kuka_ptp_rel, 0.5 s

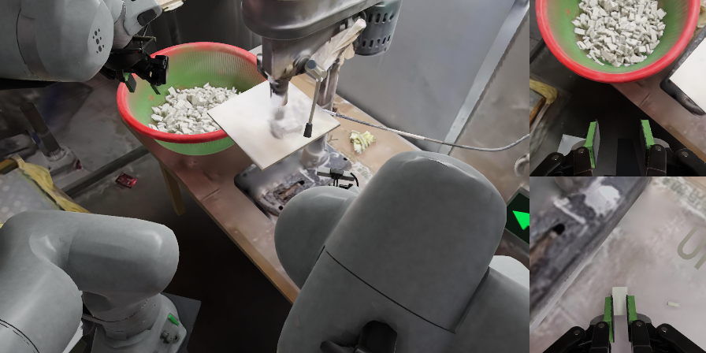R joints -59 -40 118 -165 -2 201 70, 342 -34 31, 60 2 -80, 5 -100 2, 16. L joints 6 -61 3 -160 2 122 3, 338 362 364, 39 4 -92, 10 -100 0, 47. Camera -202 -4 848, 60 14 -78, 23 -97 0

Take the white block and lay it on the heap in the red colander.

R: PTP_REL {A1 19.25, A2 3.28, A3 -11.04, A4 -1.99, A5 3.56, A6 -7.32, A7 -1.94}
R: GRIP(0.0)
L: PTP_REL {A1 1.46, A2 4.58, A3 -2.47, A4 3.57, A5 -0.80, A6 -5.32, A7 -6.50}
L: GRIP(39.8)
